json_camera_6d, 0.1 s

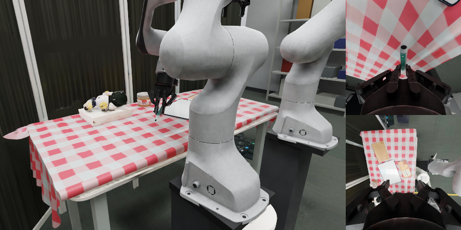R 269 -447 993, -2 93 37, 63 30 -72, 85. L -57 -19 931, -17 98 -8, 97 15 -20, 14. Camera 378, 0 -94 -33
{"right": {"position": [0.269, -0.447, 0.993], "rotation": [0.780, -0.218, 0.587, 0.626, 0.300, -0.720], "gripper": 0.085}, "left": {"position": [-0.057, -0.019, 0.931], "rotation": [0.182, 0.115, 0.977, 0.969, 0.147, -0.198], "gripper": 0.014}}

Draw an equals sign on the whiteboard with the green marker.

{"right": {"position": [0.269, -0.447, 0.993], "rotation": [0.780, -0.218, 0.587, 0.626, 0.300, -0.720], "gripper": 0.085}, "left": {"position": [-0.070, 0.002, 0.911], "rotation": [0.284, 0.234, 0.930, 0.933, 0.158, -0.324], "gripper": 0.001}}
